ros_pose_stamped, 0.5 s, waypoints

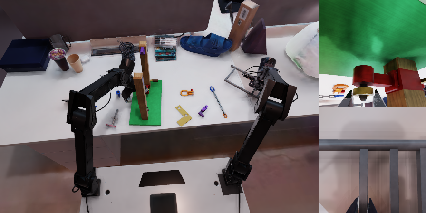R 438 -552 39, 36 -35 -87, -70 -72 0, 8. L 459 50 64, 24 -51 -82, 91 41 1, 19. Camera -145 8 863, 52 -3 -85, -8 -100 -2
right_pose: {position: {x: 0.4382, y: -0.5525, z: 0.0391}, orientation: {x: 0.895, y: -0.364, z: 0.240, w: 0.097}}
right_gripper: {position: 0.0080}
left_pose: {position: {x: 0.4588, y: 0.0496, z: 0.0644}, orientation: {x: 0.518, y: 0.802, z: -0.157, w: 0.253}}
left_gripper: {position: 0.0193}

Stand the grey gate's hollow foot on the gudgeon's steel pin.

right_pose: {position: {x: 0.4407, y: -0.5518, z: 0.0480}, orientation: {x: 0.891, y: -0.364, z: 0.252, w: 0.099}}
right_gripper: {position: 0.0000}
left_pose: {position: {x: 0.4587, y: 0.0496, z: 0.0646}, orientation: {x: 0.518, y: 0.802, z: -0.157, w: 0.253}}
left_gripper: {position: 0.0000}
